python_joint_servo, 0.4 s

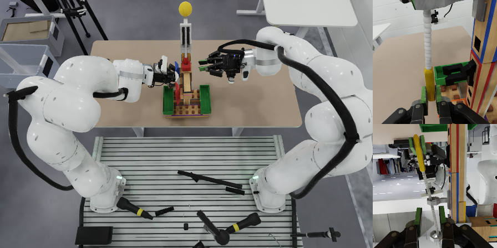R joints 38 -7 -24 -137 89 109 52, 451 -66 254, -1 98 -17, -100 -1 1, 26. L joints -48 7 25 -133 -100 121 145, 470 14 131, 6 -94 -33, -99 -3 -12, 12. Camera -192 -1 1043, 41 1 -91, 0 -100 -1
right.servo_j([0.664, -0.123, -0.415, -2.389, 1.551, 1.894, 0.912])
right.gripper.move(0.026)
left.servo_j([-0.845, 0.130, 0.431, -2.327, -1.748, 2.111, 2.533])
left.gripper.move(0.012)

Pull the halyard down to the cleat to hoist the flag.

left.servo_j([-0.845, 0.164, 0.429, -2.314, -1.743, 2.090, 2.469])
left.gripper.move(0.000)
